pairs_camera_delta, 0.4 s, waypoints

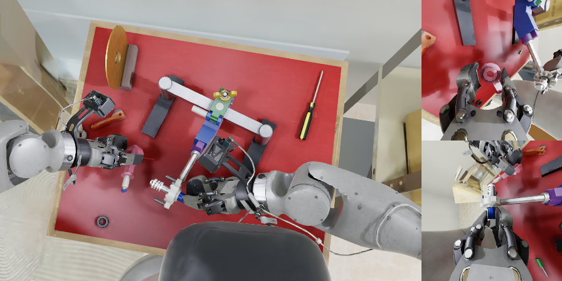R -43 108 1080, -90 7 43, 33 -52 78, 18. L -169 29 1171, 72 5 70, 66 29 -70, 44. Camera 1255, 0 -17 -99

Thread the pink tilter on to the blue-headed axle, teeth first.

R: position x=+0 y=+0 z=+0 rotation rx=+0.0 ry=+0.0 rz=+0.1 grip=-18 | L: position x=+22 y=-1 z=-21 rotation rx=-9.6 ry=+12.4 rz=-5.7 grip=-44
